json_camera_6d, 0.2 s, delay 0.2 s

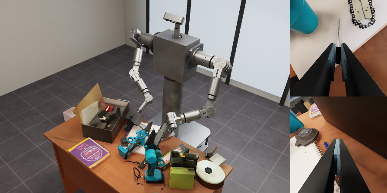R -140 235 1960, -60 79 -12, -50 -26 82, 0. L 70 319 1831, -34 49 80, 84 -23 50, 8. Camera 1330, 0 -83 -56
{"right": {"position": [-0.140, 0.235, 1.960], "rotation": [-0.621, -0.556, -0.553, -0.502, -0.260, 0.825], "gripper": 0.000}, "left": {"position": [0.070, 0.319, 1.831], "rotation": [-0.432, -0.840, 0.330, 0.836, -0.235, 0.496], "gripper": 0.008}}

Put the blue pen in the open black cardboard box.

{"right": {"position": [-0.138, 0.234, 1.949], "rotation": [-0.523, -0.502, -0.689, -0.617, -0.334, 0.713], "gripper": 0.024}, "left": {"position": [0.070, 0.319, 1.831], "rotation": [-0.432, -0.839, 0.330, 0.836, -0.235, 0.496], "gripper": 0.000}}
